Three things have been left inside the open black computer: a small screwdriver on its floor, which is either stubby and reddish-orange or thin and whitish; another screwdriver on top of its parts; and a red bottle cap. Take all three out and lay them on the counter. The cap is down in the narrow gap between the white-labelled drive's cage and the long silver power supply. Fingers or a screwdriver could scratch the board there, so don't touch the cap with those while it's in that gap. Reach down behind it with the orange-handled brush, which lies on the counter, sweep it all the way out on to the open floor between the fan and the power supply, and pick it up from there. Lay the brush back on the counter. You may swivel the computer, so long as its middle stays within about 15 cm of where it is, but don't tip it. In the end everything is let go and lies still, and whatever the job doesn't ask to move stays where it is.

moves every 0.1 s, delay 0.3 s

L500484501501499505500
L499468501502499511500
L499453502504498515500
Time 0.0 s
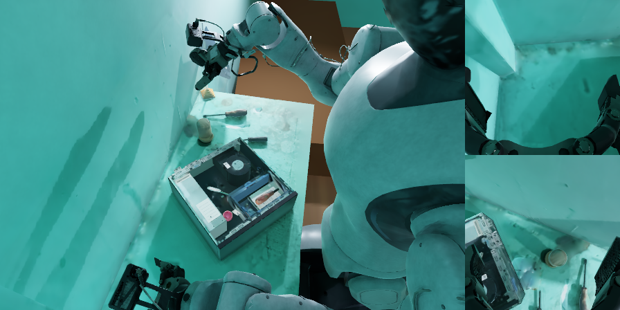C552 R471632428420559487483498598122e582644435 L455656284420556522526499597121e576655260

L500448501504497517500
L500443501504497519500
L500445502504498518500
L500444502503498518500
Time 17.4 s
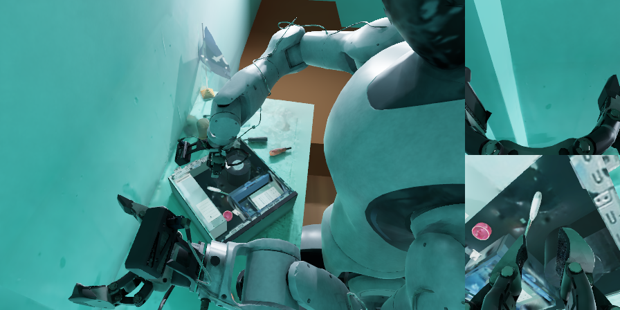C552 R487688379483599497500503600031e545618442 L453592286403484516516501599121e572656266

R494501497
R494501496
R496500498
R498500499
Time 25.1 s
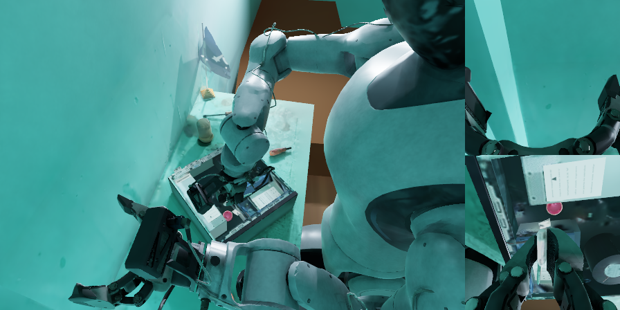C552 R499678345486598488447502585009e529614426 L453592286403484516516501599121e572656266

R512506477500488500491e487490483
R513509472500485500491e485489478
R510507479501488501491
R510508479501488500491
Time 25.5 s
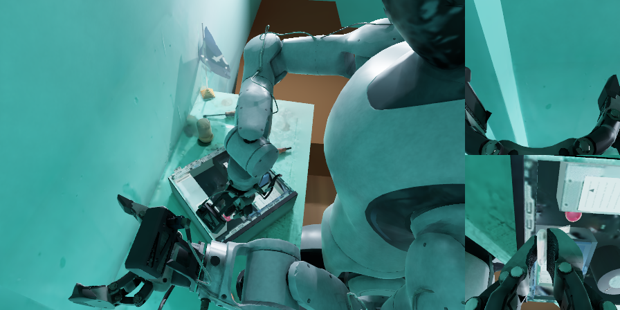C552 R504679335488598486433503574009e524612420 L453592286403484516516501599121e572656266

R513512474501485500491
R511510478500489500491
R512514479500488499491e492495479
R512518475500485500491e492495475
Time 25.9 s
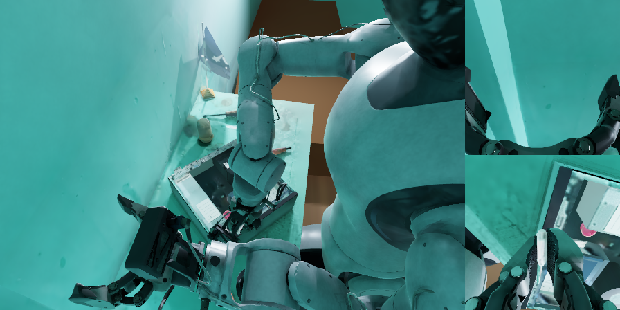C552 R508682325490598485419501559009e520610412 L453592286403484516516501599121e572656266

R509514482501489501491
R509517483501489500491
R511524480500485499491
R510520485500489499491
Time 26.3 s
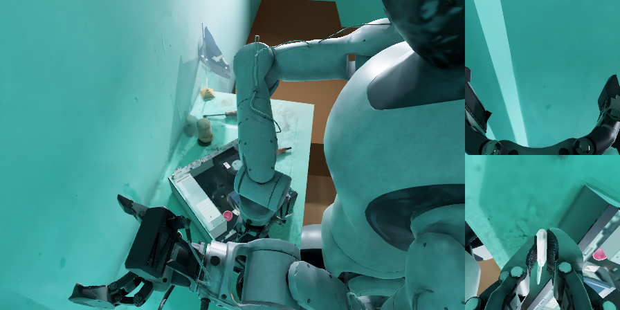C552 R512687316493598483411501545009e518611404 L453592286403484516516501599121e572656266

R508522489501489500491
R506525489500487500491
R508525491501489499491
R505521495501492499491
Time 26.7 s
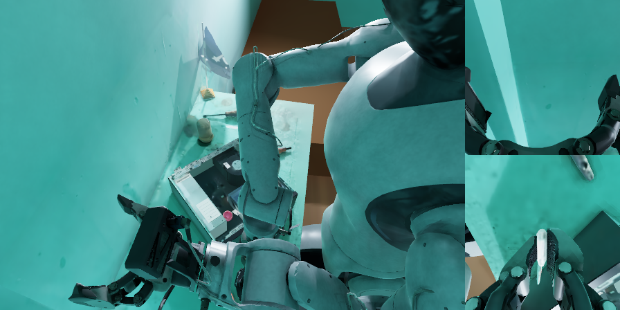C552 R515695310496598482404501528009e517613397 L453592286403484516516501599121e572656266

R503519496500493500491
R502516499500494500491
R503513499500495500491
R502511499500497500491
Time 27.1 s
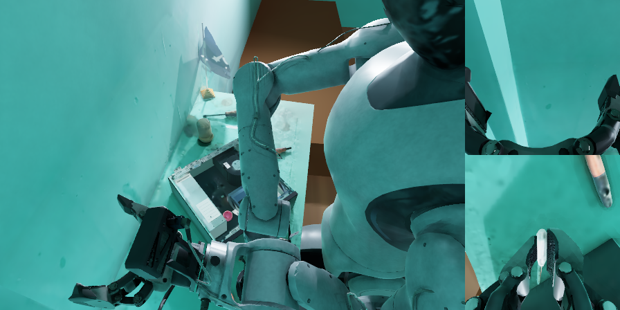C552 R517703307499598482401501514009e518615393 L453592286403484516516501599121e572656266

R502508500
R502507501501499499491
R502507500
R502508500500499500491
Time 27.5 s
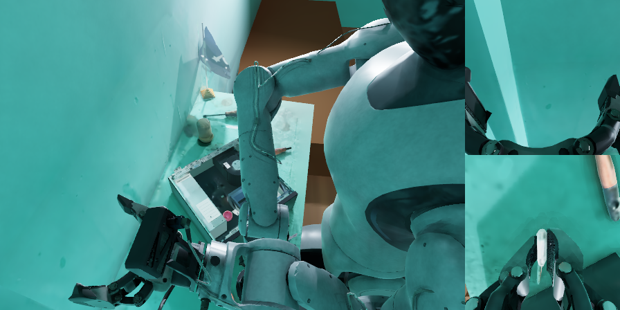C552 R517707307499598482400501509009e518617392 L453592286403484516516501599121e572656266

R502508500
R502507501500499499491
R501505501500499499521
R501503501500499500521
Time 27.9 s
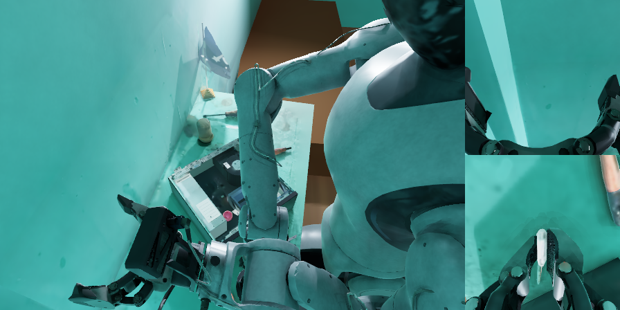C552 R517709306499598482400501508009e519618391 L453592286403484516516501599121e572656266

R501502501500500500517
R502502500
R501501500
R502501500
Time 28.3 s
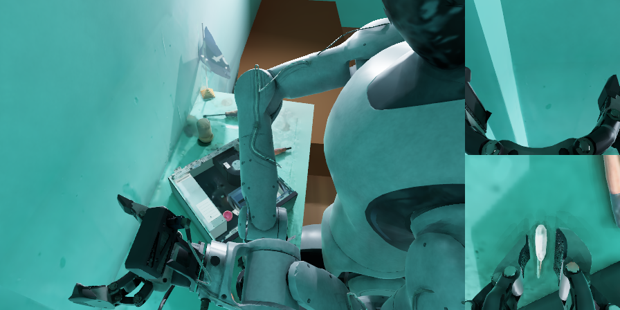C552 R517710306500598482400501507029e519618391 L453592286403484516516501599121e572656266

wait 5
R498491499500498500500
R497482498499495500500
R489475493496490500500
R483476491494486500500
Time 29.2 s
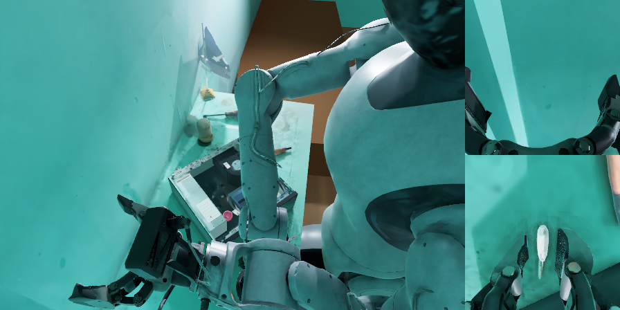C552 R518709307501598482400502506029e519617391 L453592286403484516516501599121e572656266

R475480487493485501507
R472485486493485500507
R480491491496491500505
R482493492497493501500
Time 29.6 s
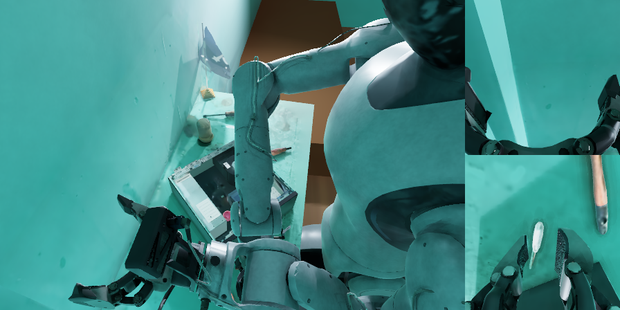C552 R514701302506597475401503486031e517613392 L453592286403484516516501599121e572656266

R484494490496490500500
R482494490496491500500e500501493
R486495493498494500500e501502494
R491497493498496499500
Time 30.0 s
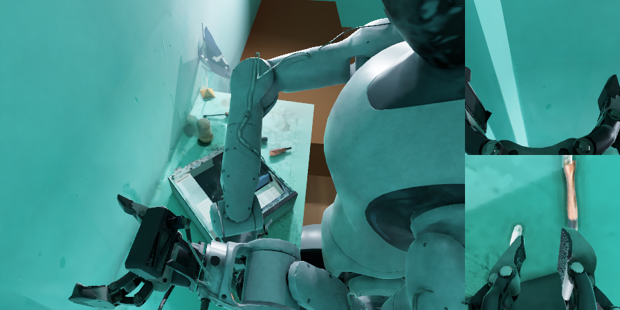C552 R507698299512595470404503471035e516611390 L453592286403484516516501599121e572656266

R492497493498495500500
R492498495498496500500
R493498495498497500500
R492498496499497500500
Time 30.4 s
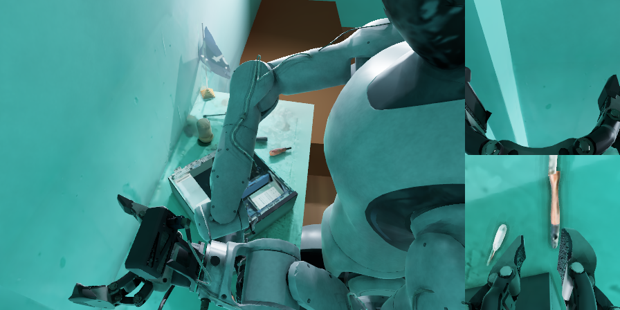C552 R503697296515594468407502463035e516611388 L453592286403484516516501599121e572656266

R493497496499497500500
R493497495498497500500
R495498497
R497499498
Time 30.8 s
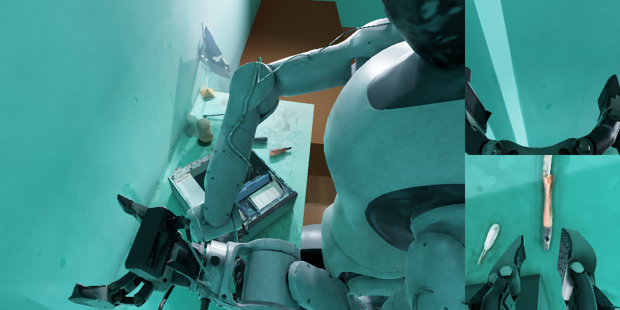C552 R501697295517593467409502458035e516611386 L453592286403484516516501599121e572656266

R499499499
hold
hold
hold
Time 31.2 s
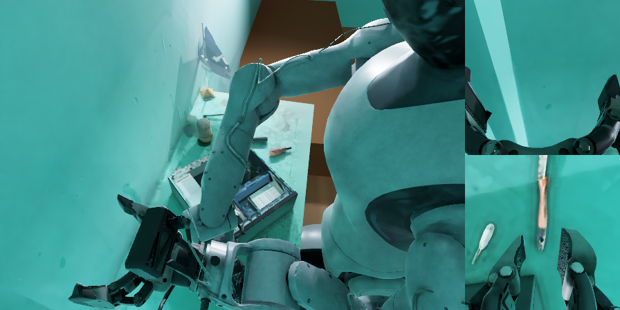C552 R500696294518593467410502457035e516611385 L453592286403484516516501599121e572656266

hold
R500509500
R501518500
R503523501
R503521501
R502517501
R502513501
R501511500
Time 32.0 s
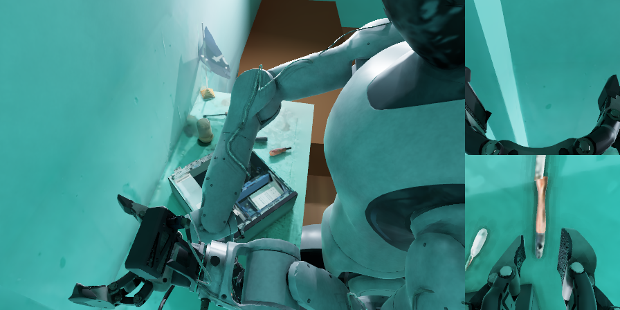C552 R500703294517592466410501457035e518614383 L453592286403484516516501599121e572656266

R501509500
R501508501
R501507501
R501507501
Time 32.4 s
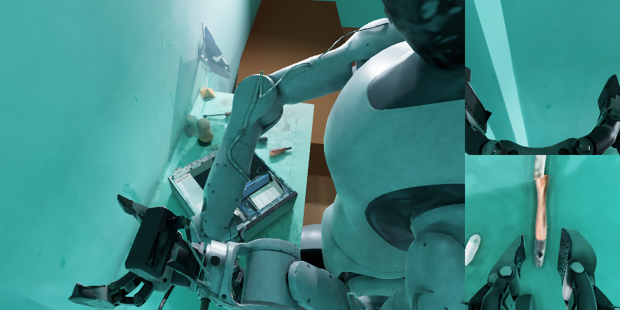C552 R500708294517592466410501457035e519616382 L453592286403484516516501599121e572656266

R501506500
R501506500
R501504500
R501502501
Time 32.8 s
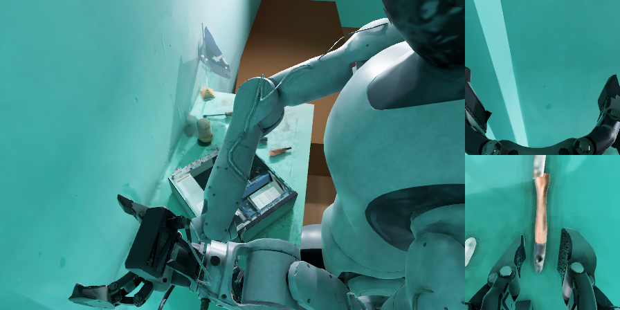C552 R500710294517592466410501457035e519617381 L453592286403484516516501599121e572656266

hold
hold
hold
hold
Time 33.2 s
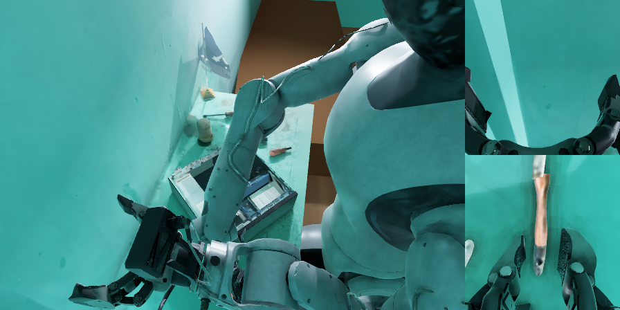C552 R500711294518592466410501457035e519618380 L453592286403484516516501599121e572656266

R501501500500500500465
R501501500500500500465
R501501500500500500477
R500500500500500500489
R500500500500500500489
R500500500500500500489
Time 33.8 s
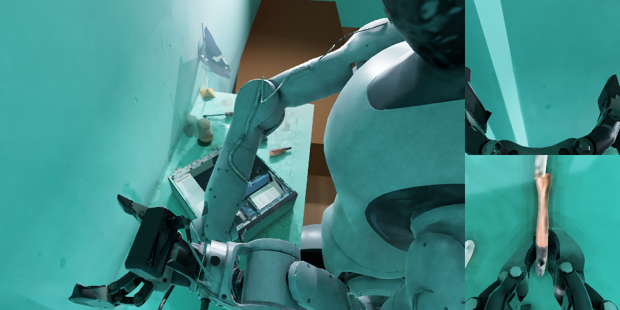C552 R500711294518593466410501457012e519618381 L453592286403484516516501599121e572656266

R500494500
R500487500
R498475500
R496467500
R496477499
R496491499
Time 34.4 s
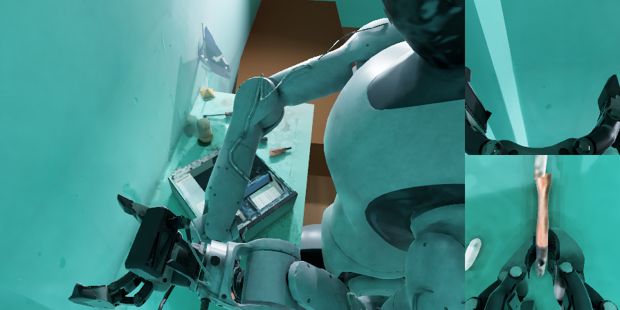C552 R501707294518593467410502457012e519616382 L453592286403484516516501599121e572656266

R498499501
R498499501
hold
hold
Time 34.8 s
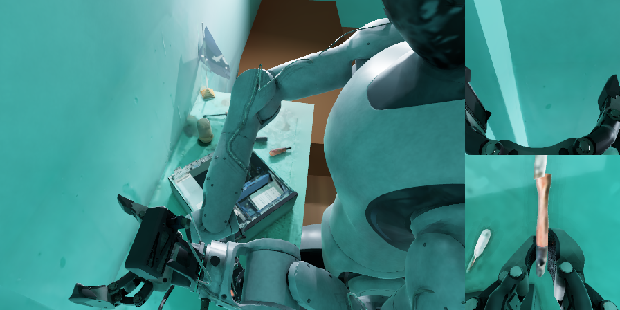C552 R500701294518593466410501457012e517612384 L453592286403484516516501599121e572656266

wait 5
R499487507505499502490
R498474514509497504490
R495462522512495507490
R493460531514494508490
R492460537515494509490
R491462540515494509490
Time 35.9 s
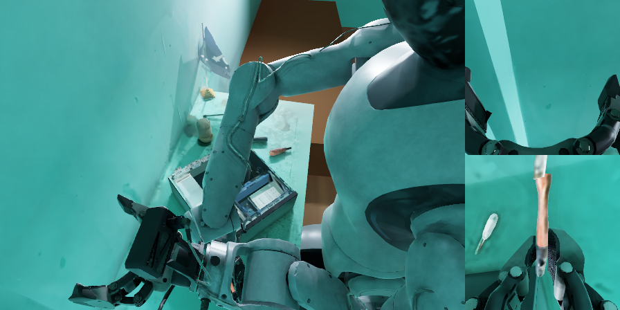C552 R500693300514597479411503454012e515605385 L453592286403484516516501599121e572656266

R491465543514494510490
R491468545514494510490
R492470547515494510490
R491471547515494510490
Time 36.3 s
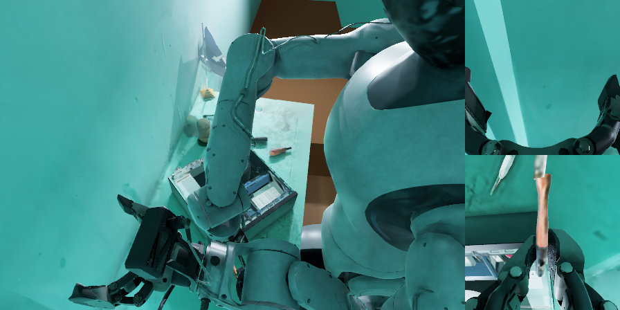C552 R497677316503600500415503447012e513591389 L453592286403484516516501599121e572656266

R492476542513495509490e507456507
R493481536510496508490e508457504
R492482535510496508490
R494485535510496508490
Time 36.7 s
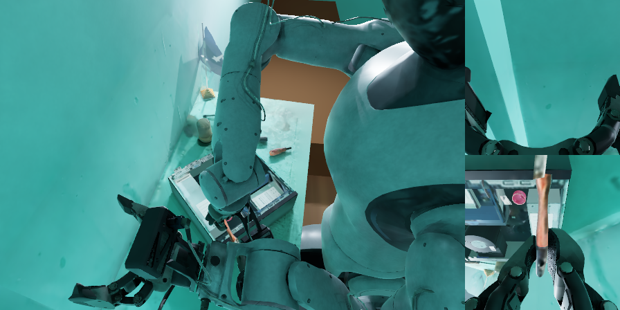C552 R495667334490598520419504441012e514577394 L453592286403484516516501599121e572656266

R495489534509496507490e510472503
R496492529508497506490e510471499
R494492524507498506490
R497498518505498504490
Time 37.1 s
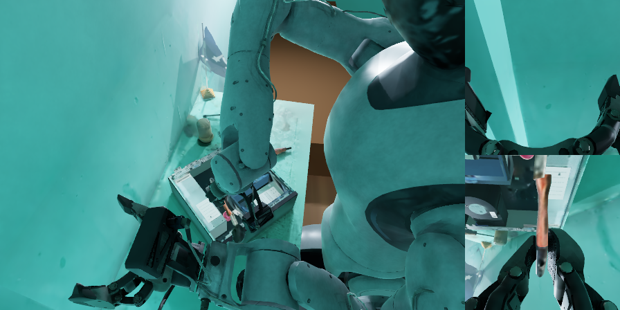C552 R493661347479593531423503437012e517566396 L453592286403484516516501599121e572656266

R498502515504498503490e507484491
R498503513504499503490e507482487
R497501511505499504490
R499502508503499502490
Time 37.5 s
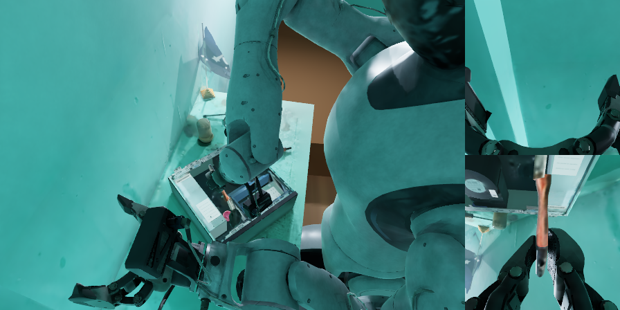C552 R492660355473589537424503435012e519559396 L453592286403484516516501599121e572656266

R499502507502499501490
R499502507502499501490e505490490
R499502508502499502490e506488488
R498501508503499503490
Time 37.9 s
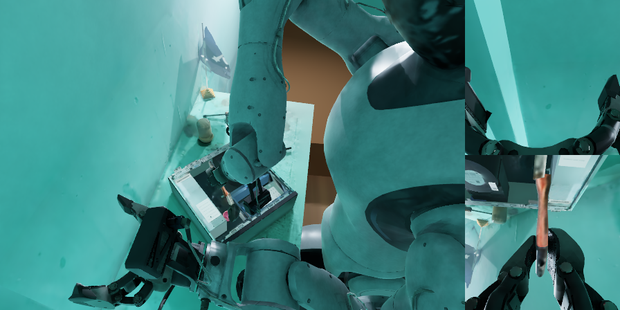C552 R491660358469586540425504434012e521555393 L453592286403484516516501599121e572656266

R499501505
R500501502
hold
hold
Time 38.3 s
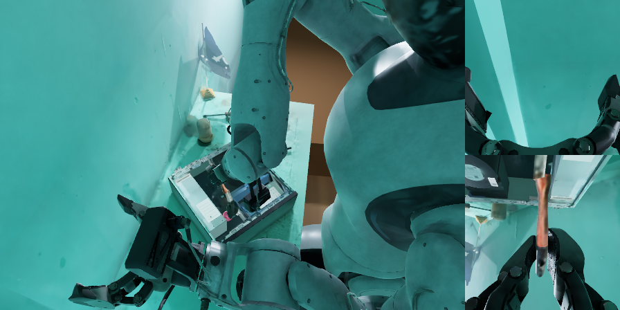C552 R491661361467585542425503434012e522552390 L453592286403484516516501599121e572656266

hold
R503504503501505500490
R506507505501511500490
R507513504500513500490
R507517504500512500490
R505524503500507499490e495512486
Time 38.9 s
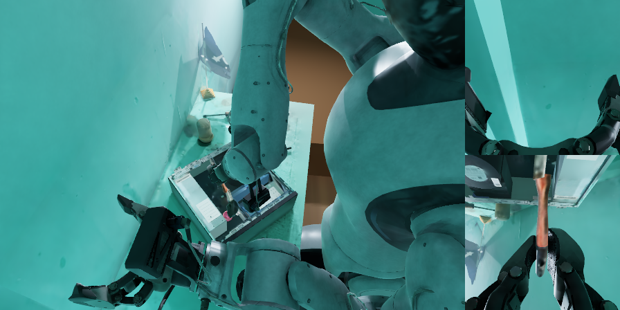C552 R492662362470584545420504440012e522553389 L453592286403484516516501599121e572656266

R502529501e493516486
R501528500
R502526500
R500518502
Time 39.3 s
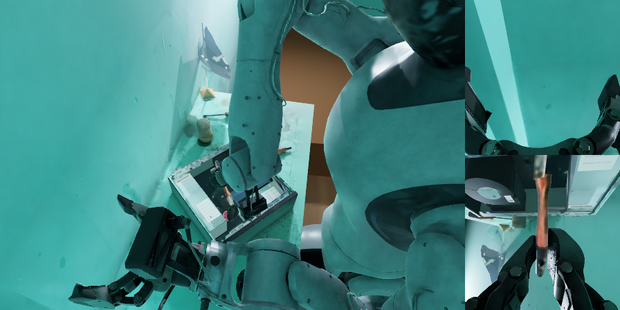C552 R493670363475584548414503449012e520558385 L453592286403484516516501599121e572656266

R498511504
R495506508
R493503511
R491501515
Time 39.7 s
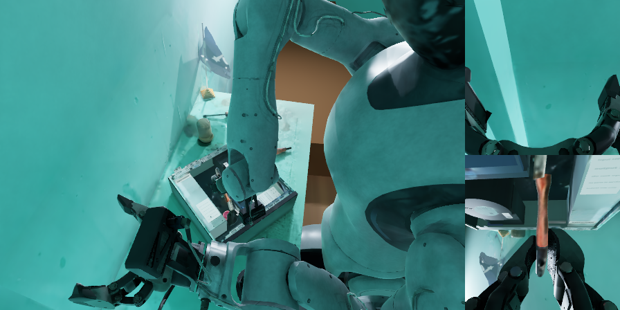C552 R493677364475584548414504449012e518563383 L453592286403484516516501599121e572656266

R489500516
R488500518e499502518
R488500518e499503519
R489501518
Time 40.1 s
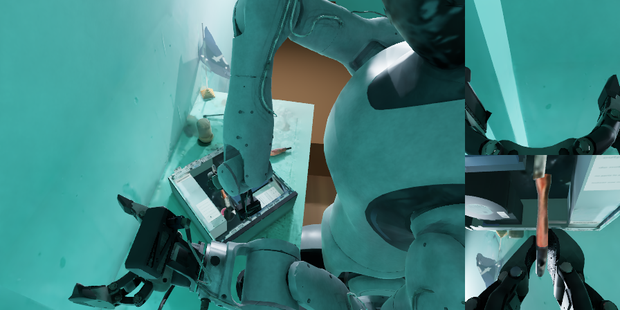C552 R490678369475584548415504448012e517563387 L453592286403484516516501599121e572656266

R489501518
R488501519
R488500519
R492500512
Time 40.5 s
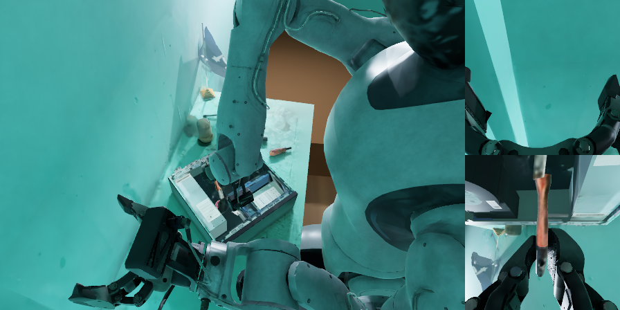C552 R485678375475584548415504448012e517563393 L453592286403484516516501599121e572656266

R494500511
R494500511
R494500513
R496500508
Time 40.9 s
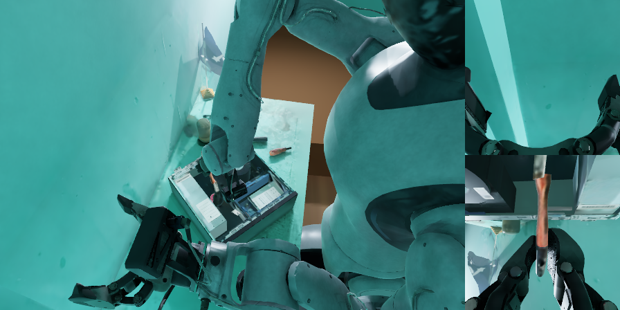C552 R482678381475584548414504448012e518563396 L453592286403484516516501599121e572656266

R498500507
R498500506
R498500507
R498500506e500503509
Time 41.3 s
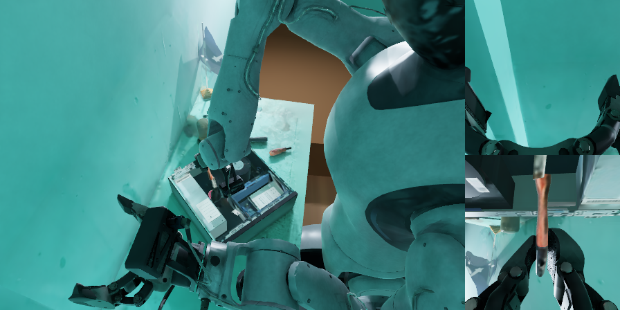C552 R480678384475584548414504449012e518563399 L453592286403484516516501599121e572656266

R498500507e500503509
R499502506
R500502503
R501501502
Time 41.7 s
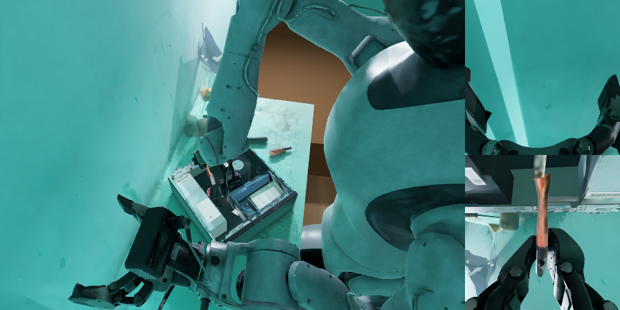C552 R479677387475584548414504449012e518563401 L453592286403484516516501599121e572656266

hold
hold
hold
hold
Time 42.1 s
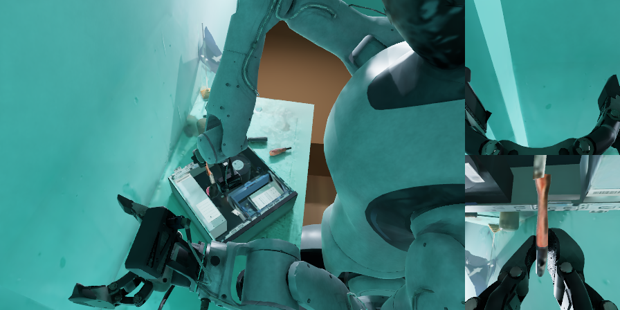C552 R479678388475584548414504449012e519562403 L453592286403484516516501599121e572656266

R501489499
R501477498498501499490
R500462489494502498490
R502455482492503497490
R502463473492503498490
R503475469492503498490e506491502
R504482468492503497490e502496500
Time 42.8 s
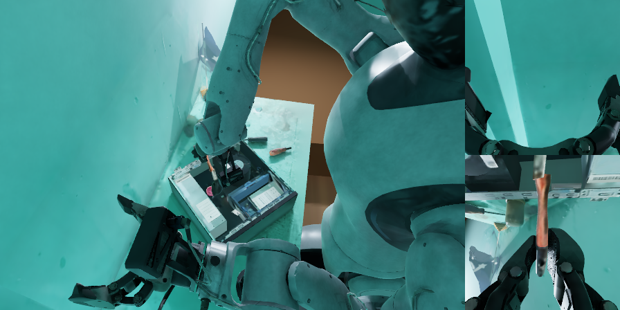C552 R481666384481588543413505451012e522556405 L453592286403484516516501599121e572656266

R504489466492503497490
R505494464493503498490
R507497462493503497490
R504499477496501498490
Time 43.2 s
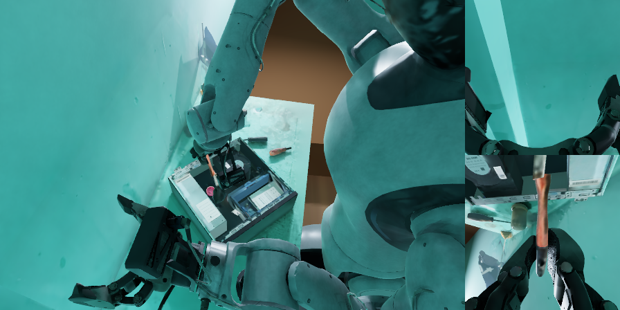C552 R483658372487593534411504455012e524552404 L453592286403484516516501599121e572656266

R504502477495501499490e495508496
R507505469493502498490e492511495
R509507462492503497490
R505505477496502498490
